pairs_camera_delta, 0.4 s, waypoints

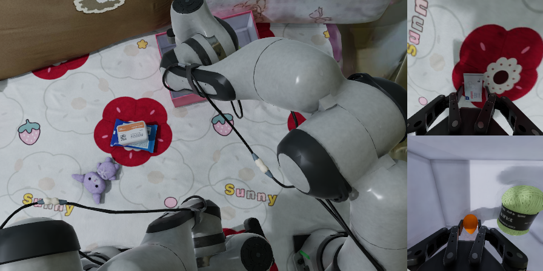R -10 -156 1138, 7 36 93, 97 -26 3, 43. L 38 326 1049, -17 29 94, 37 91 -21, 63. Camera 1111, 0 -22 -97

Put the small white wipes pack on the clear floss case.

R: position x=-2 y=-4 z=+1 rotation rx=-0.1 ry=+0.0 rz=+0.0 grip=+13 | L: position x=+6 y=-2 z=+2 rotation rx=-0.3 ry=+0.4 rz=+0.4 grip=-17
